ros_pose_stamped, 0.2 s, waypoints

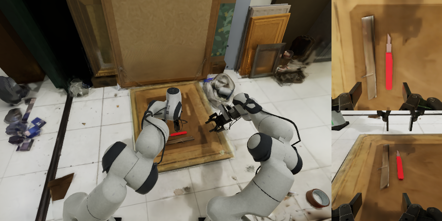R 600 -340 154, -19 80 -57, 97 22 -1, 71. L 593 -103 179, 1 -10 -100, 98 21 -1, 71. Camera -44 -19 1165, 62 -1 -79, 0 -100 1
right_pose: {position: {x: 0.5997, y: -0.3398, z: 0.1538}, orientation: {x: -0.554, y: -0.693, z: -0.286, w: 0.363}}
right_gripper: {position: 0.0706}
left_pose: {position: {x: 0.5933, y: -0.1028, z: 0.1786}, orientation: {x: 0.628, y: 0.777, z: -0.034, w: 0.034}}
left_gripper: {position: 0.0706}

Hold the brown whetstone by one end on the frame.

right_pose: {position: {x: 0.5999, y: -0.3395, z: 0.1539}, orientation: {x: -0.556, y: -0.693, z: -0.285, w: 0.361}}
right_gripper: {position: 0.0700}
left_pose: {position: {x: 0.5915, y: -0.0996, z: 0.1779}, orientation: {x: 0.637, y: 0.770, z: -0.025, w: 0.026}}
left_gripper: {position: 0.0703}
